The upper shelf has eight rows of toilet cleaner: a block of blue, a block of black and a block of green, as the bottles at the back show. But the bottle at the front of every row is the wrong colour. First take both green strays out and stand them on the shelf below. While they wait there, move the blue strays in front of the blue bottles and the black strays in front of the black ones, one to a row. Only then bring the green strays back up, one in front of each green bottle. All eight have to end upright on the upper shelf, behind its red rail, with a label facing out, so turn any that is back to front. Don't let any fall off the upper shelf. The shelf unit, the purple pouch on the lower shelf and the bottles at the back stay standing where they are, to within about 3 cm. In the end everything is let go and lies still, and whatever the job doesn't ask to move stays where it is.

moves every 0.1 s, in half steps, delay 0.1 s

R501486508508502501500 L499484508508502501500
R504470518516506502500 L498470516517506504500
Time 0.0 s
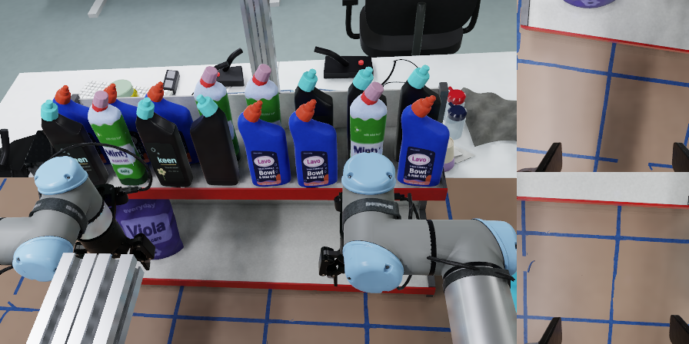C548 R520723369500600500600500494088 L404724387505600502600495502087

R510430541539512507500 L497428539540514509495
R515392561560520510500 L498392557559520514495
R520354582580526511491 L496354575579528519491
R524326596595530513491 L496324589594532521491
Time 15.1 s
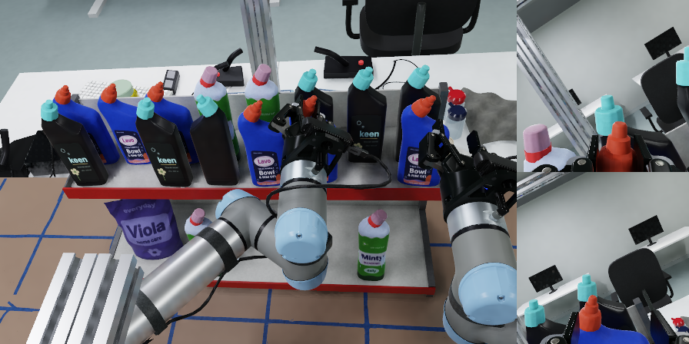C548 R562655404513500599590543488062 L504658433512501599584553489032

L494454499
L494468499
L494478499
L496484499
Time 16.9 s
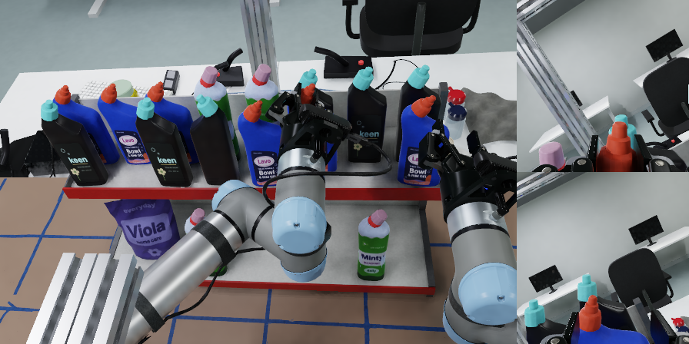C548 R562655404513500599590543488062 L503651432512501599585552490032

L481500377
L437500365
L391500368
L342502409
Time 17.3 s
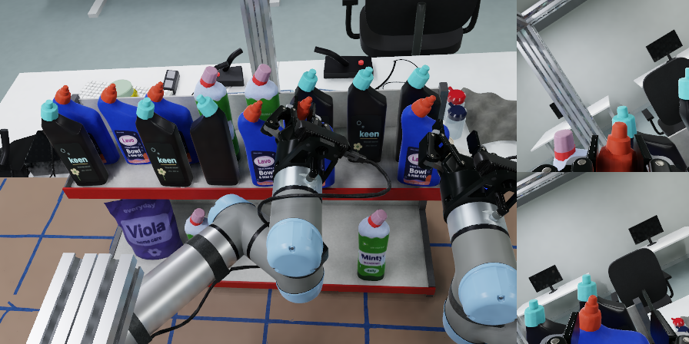C548 R562655404513500599590543488062 L500650421512501599585552490032

L307504448
L282504484
L270506504
L266506515
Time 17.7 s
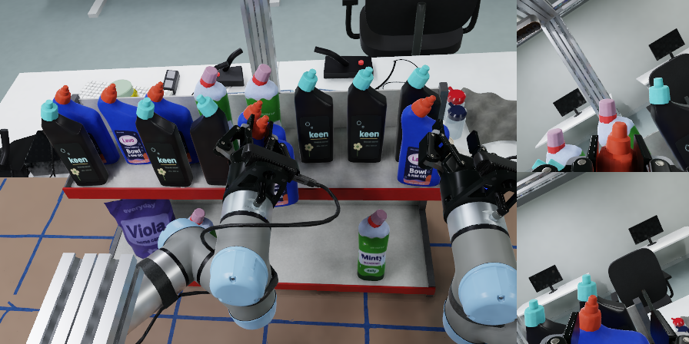C548 R562655404513500599590543488062 L479650413512500599585552490032

L264506519
L265506521
L263506523
L263506523
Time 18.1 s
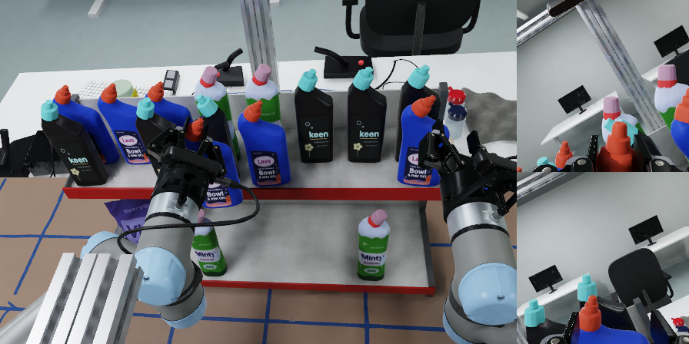C548 R562655404513500599590543488062 L450650416512500599585552490032

L263506523
L266506529
L271506534
L309506565
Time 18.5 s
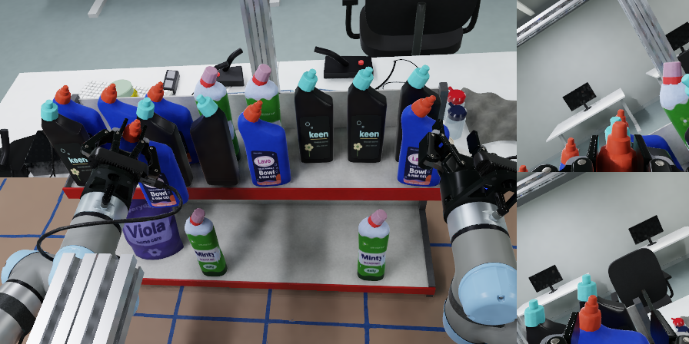C548 R562655404513500599590543488062 L422650419512500599585552490032

L346506596
L402506623
L447504643
L476518633
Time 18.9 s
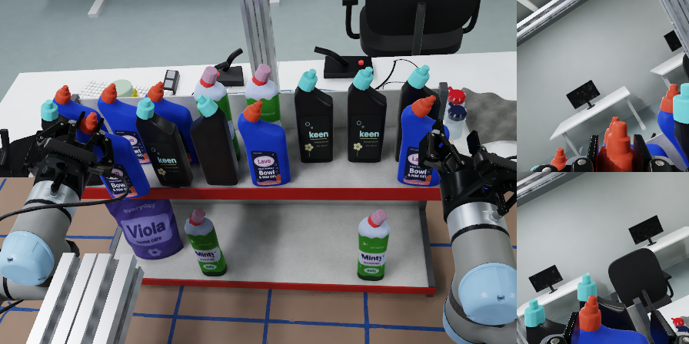C548 R562655404513500599590543488062 L402650429512500599585552490032

L494532616
L501546581
L503554550
L502550528
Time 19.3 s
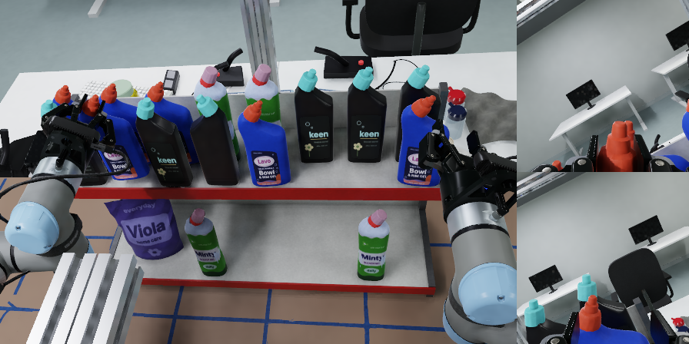C548 R562655404513500599590543488062 L400653443512501599585552490032

L502546514
L501536508500500500522
L501528504500500500522
L501518504500500500522
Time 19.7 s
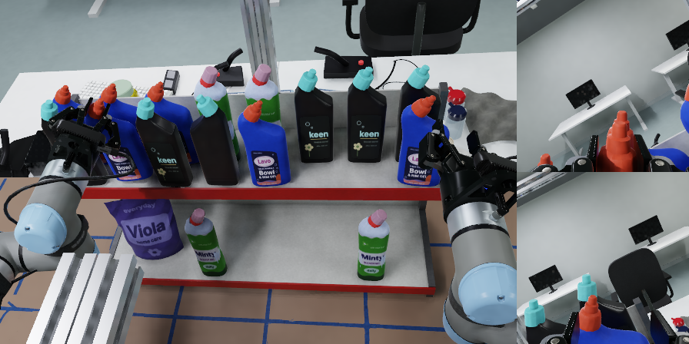C548 R562655404513500599590543488062 L400657445512500599585552490032

L500514502500500500522
L500512502500500500520
L500512502
L500512502
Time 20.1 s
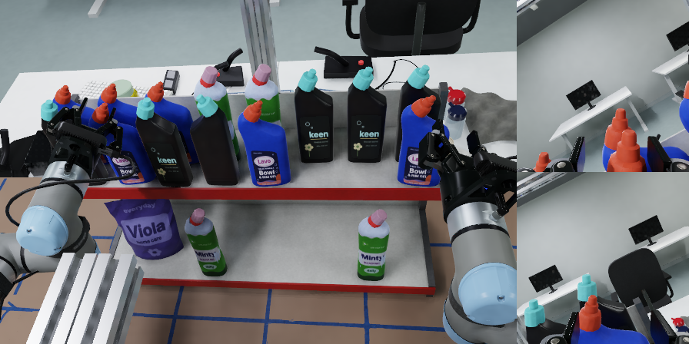C548 R562655404513500599590543488062 L400658445512499599585552490054

L500510502
L500510502
L501510504
L501512504
L501512504
L500510502
L500510502
L500510502
L500510502
L500510502
R482500503 L500510484
R464500505 L498510468
R421500511 L487506419
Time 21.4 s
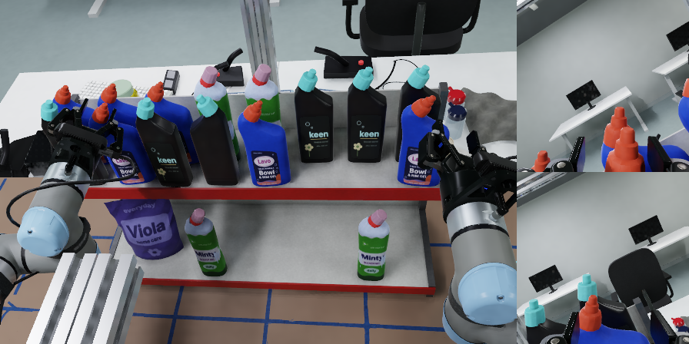C548 R561655404513500599590543488062 L400659445512499599585552490054

R381500515 L474500374
R339500521 L424490377499500494505
R308500525 L378484394498500488505
R288500528 L355480429498500484508
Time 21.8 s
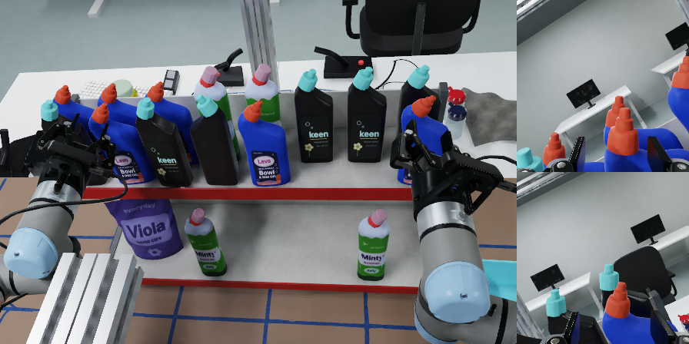C548 R549655405513500599590543488062 L396659433512500599585552490054

R276500527 L347480461497500482508
R268500529 L372484482498500486506
R265500527 L400486492498500488500
R263502527 L435492497497500492500
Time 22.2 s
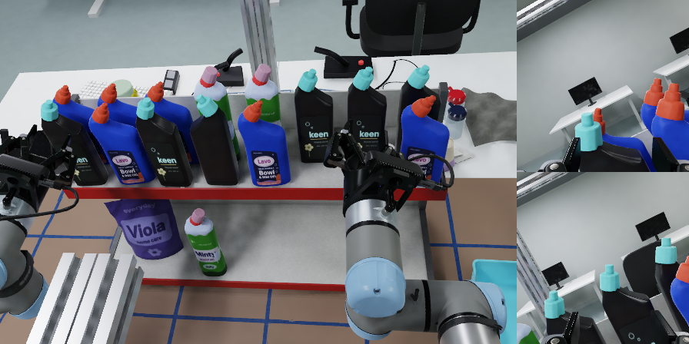C548 R523655409513500599590543488062 L379656427512500599588546490061

R263502527 L461496497
R261502527 L480498499
R261504527 L490498499
R261504527 L496500499
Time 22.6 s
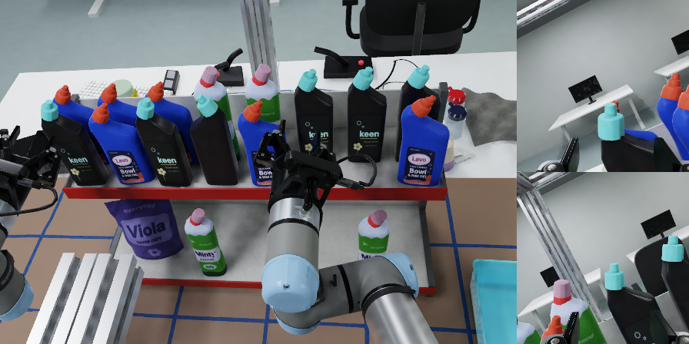C548 R494655412513500599590543488062 L373655427512500599589544489063

R261504527
R261504527
R261504527
R265504527
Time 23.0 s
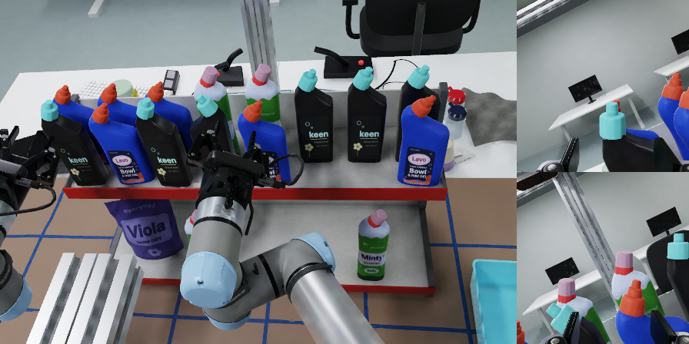C548 R466654416513500599590543488062 L373655427512500599589544489063

R271504526
R299504522
R325506519
R363506515
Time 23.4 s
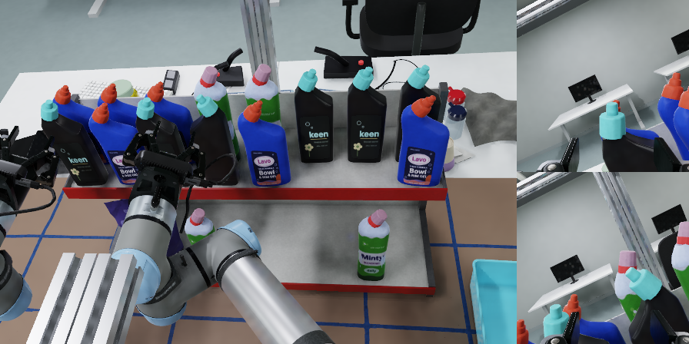C548 R439654419513500599590543488062 L373655427512501599589543489063

R392506511
R428506508
R456504506
R474504504
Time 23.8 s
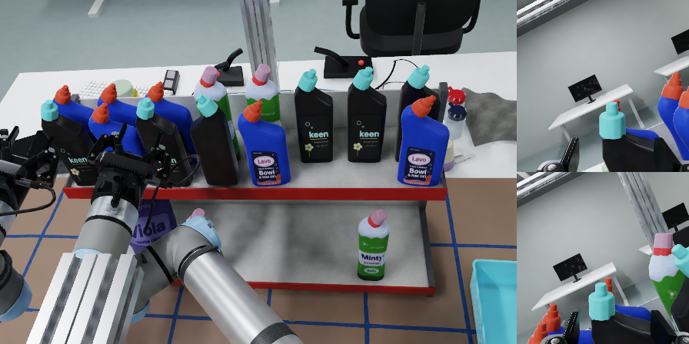C548 R425655421513500599590543488062 L373655427512501599589543489063

R486504504
R492504503
R496504503
R498504502
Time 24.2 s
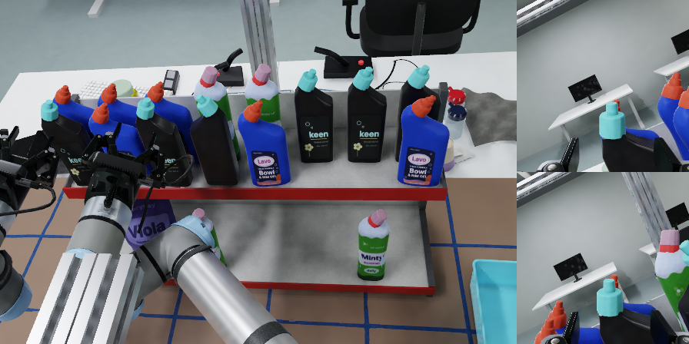C548 R423655421513500599590543488062 L373655427512501599589543489063

R498504502
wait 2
R500502514
R500504530
R503504562
R507504590
R509502604500498500495
